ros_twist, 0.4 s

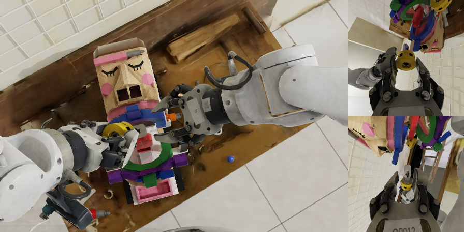R 366 -22 356, 14 75 -64, -97 -2 -24, 35. L 350 47 391, 22 -55 -80, 72 65 -25, 50. Camera 175 1 1114, 25 -6 -97, -25 -97 0

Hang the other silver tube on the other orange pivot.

right_twist: {linear: {x: 0.041, y: -0.074, z: -0.082}, angular: {x: 0.27, y: 0.13, z: -0.05}}
right_gripper: {position: 0.036}
left_twist: {linear: {x: 0.004, y: -0.007, z: 0.004}, angular: {x: 0.00, y: -0.02, z: -0.01}}
left_gripper: {position: 0.040}
